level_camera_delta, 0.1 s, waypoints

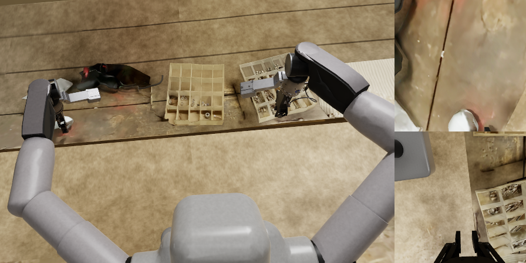R 251 929 480, 0 100 0, 5 0 100, 17. L -519 1050 511, -23 96 13, 35 20 -91, 70. Camera 1101, -1 92 40, 100 2 0

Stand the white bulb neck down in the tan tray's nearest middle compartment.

R499499500500500501499 L497519501500498500500
